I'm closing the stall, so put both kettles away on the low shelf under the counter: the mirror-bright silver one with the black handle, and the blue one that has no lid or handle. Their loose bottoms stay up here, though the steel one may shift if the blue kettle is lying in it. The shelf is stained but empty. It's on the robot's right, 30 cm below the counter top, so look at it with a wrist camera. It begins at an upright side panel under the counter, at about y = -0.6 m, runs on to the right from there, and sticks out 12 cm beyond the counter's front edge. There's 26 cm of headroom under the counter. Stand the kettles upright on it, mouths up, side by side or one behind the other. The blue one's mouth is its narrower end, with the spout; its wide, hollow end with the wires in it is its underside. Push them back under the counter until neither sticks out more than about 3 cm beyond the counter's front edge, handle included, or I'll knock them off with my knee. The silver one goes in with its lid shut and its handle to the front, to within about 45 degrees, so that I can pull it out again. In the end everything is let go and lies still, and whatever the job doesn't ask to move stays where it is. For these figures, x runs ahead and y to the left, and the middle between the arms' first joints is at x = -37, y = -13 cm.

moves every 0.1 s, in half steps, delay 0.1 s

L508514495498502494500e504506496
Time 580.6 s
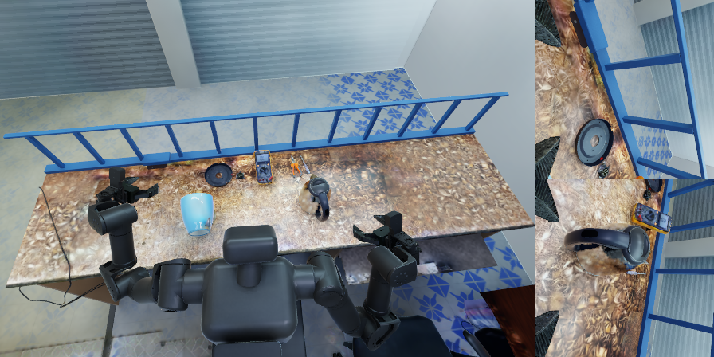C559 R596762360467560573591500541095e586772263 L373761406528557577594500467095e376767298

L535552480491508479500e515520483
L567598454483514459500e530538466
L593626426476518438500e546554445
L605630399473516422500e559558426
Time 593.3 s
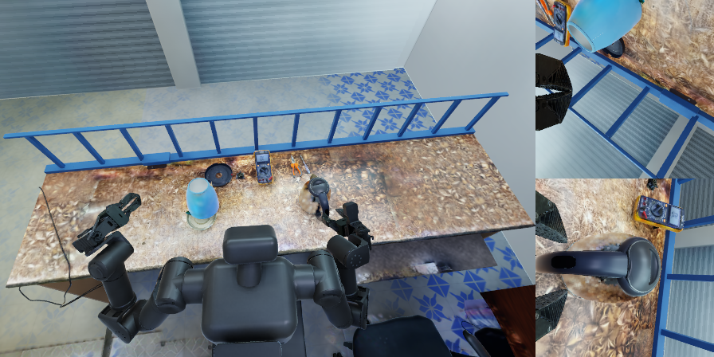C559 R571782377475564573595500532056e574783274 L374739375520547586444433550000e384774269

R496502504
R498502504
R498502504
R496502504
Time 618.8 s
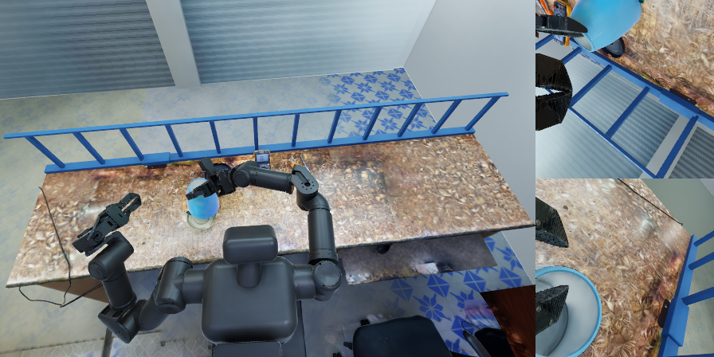C559 R409781398424564513549543576046e536721364 L374739375520547586444433550000e384774269

R500510496
R502508496500498500460
R502506498500498500460
R502504498500500498463
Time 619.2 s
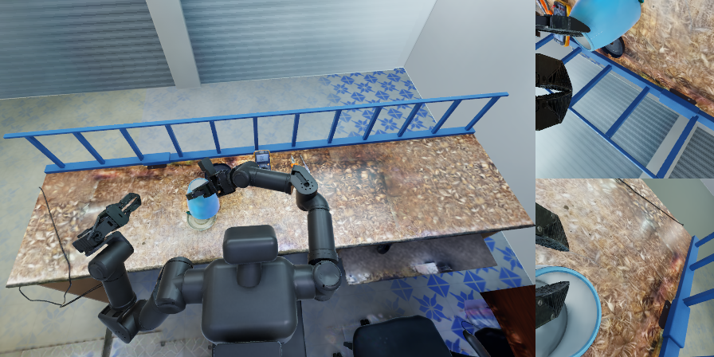C559 R409783398424564512548543576018e536722364 L374739375520547586444433550000e384774269

R500502498500500500482
R500502498500500500490
R500502498500500500490
R500502498500500500490
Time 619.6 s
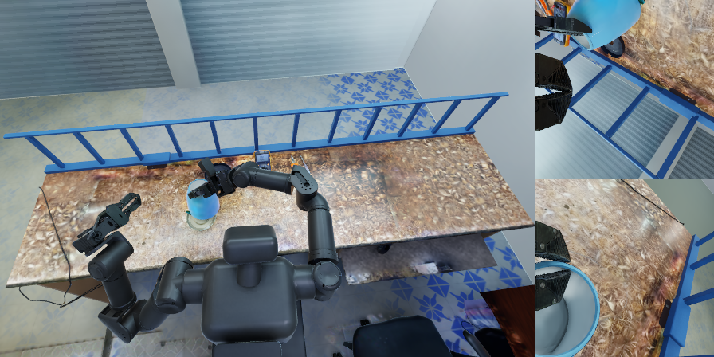C559 R409782397424564512548543576011e536722364 L374739375520547586444433550000e384774269

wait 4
R500502498500500500514
R500502498500500500509
R502502500500500500507
hold
hold
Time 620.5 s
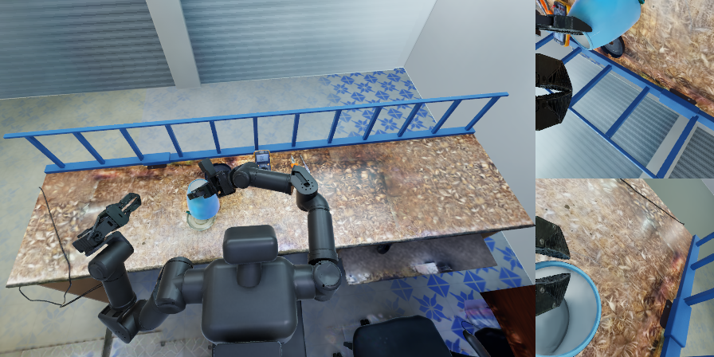C559 R410783397424564512549543576018e536722364 L374739375520547586444433550000e384774269

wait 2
R496502502
R490506501500500504500
R488510501500500506500
R488512499500500504500
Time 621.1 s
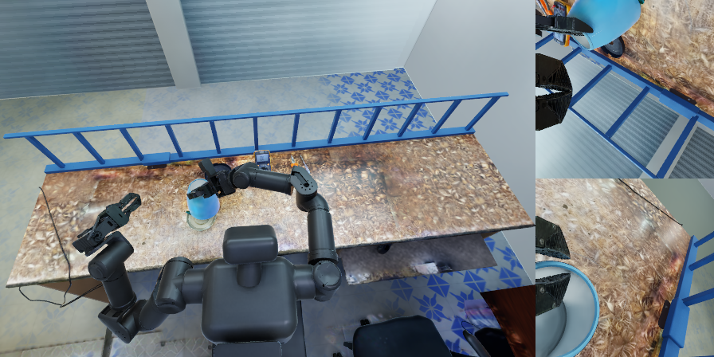C559 R408784398423562512547544576018e536723364 L374739375520547586444433550000e384774269

R494508500500500502482
R496502498500500502482
R498502500500500500485
R500502500500500500485
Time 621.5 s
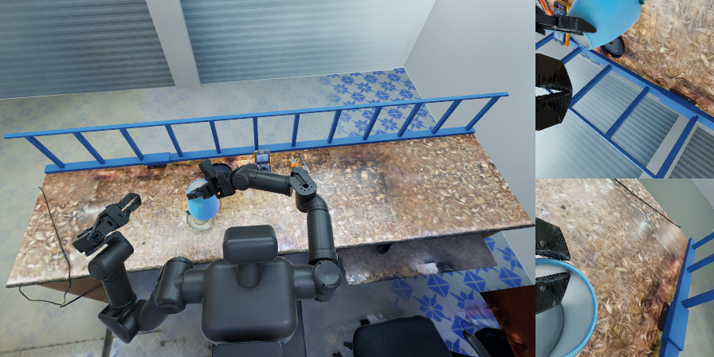C559 R407784398422561512547544577015e536724364 L374739375520547586444433550000e384774269

R500502500500500500485
R502492500
R504480500
R506468500
R504458504
R504448506502500502488
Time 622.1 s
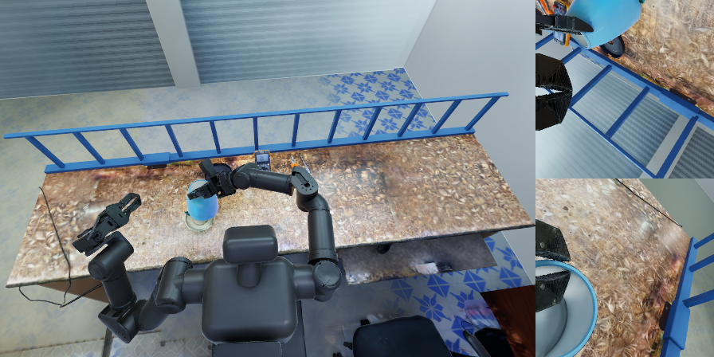C559 R409782397423562512547544576010e537722364 L374739375520547586444433550000e384774269

R506440506502500502490
R507436509502500504490
R507434509502502504490
R503454508
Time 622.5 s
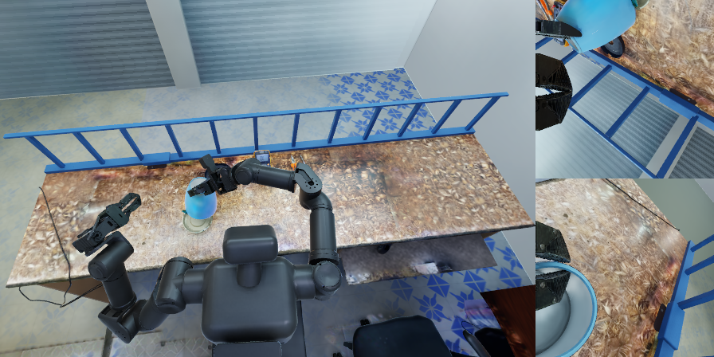C559 R412774397423563511547544576010e539719364 L374739375520547586444433550000e384774269

R495470508
R496482506
R496482506
R494482504
R494482506
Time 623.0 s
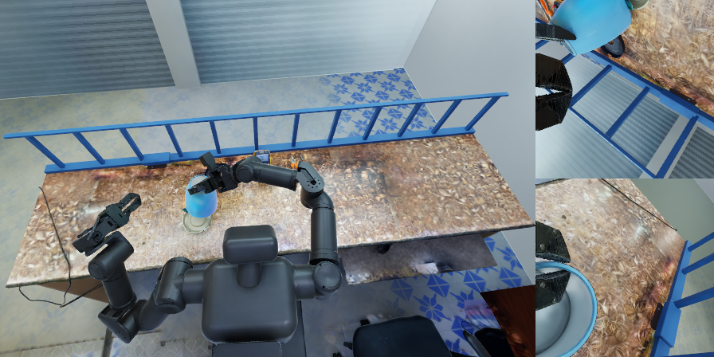C559 R412772397423562512547544576010e540717365 L374739375520547586444433550000e384774269

R496486504
R498492502
R498496502
hold
